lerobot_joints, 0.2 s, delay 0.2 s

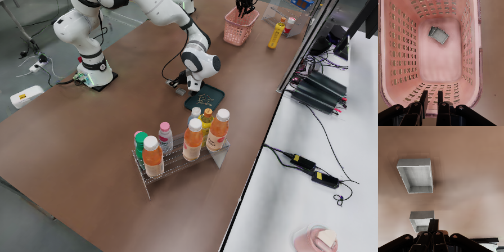R joints 4 37 10 -106 6 99 14, 407 -371 58, -71 4 -71, -5 -100 0, 1. L joints -34 18 8 -103 3 111 -112, 540 305 221, -13 16 -98, 99 -5 -14, 18. Camera 888 -1139 884, -24 54 -81, 87 49 6
{"right_j1.pos": 3.9, "right_j2.pos": 36.9, "right_j3.pos": 9.9, "right_j4.pos": -105.7, "right_j5.pos": 6.2, "right_j6.pos": 98.7, "right_j7.pos": 14.4, "right_grip.pos": 1, "left_j1.pos": -33.9, "left_j2.pos": 18.2, "left_j3.pos": 8.3, "left_j4.pos": -102.5, "left_j5.pos": 3.3, "left_j6.pos": 111.0, "left_j7.pos": -111.6, "left_grip.pos": 21}

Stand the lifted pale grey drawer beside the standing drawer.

{"right_j1.pos": 3.8, "right_j2.pos": 37.5, "right_j3.pos": 10.1, "right_j4.pos": -105.4, "right_j5.pos": 6.1, "right_j6.pos": 98.8, "right_j7.pos": 14.2, "right_grip.pos": 1, "left_j1.pos": -36.9, "left_j2.pos": 23.2, "left_j3.pos": 13.9, "left_j4.pos": -96.4, "left_j5.pos": 7.2, "left_j6.pos": 104.2, "left_j7.pos": -141.8, "left_grip.pos": 20}
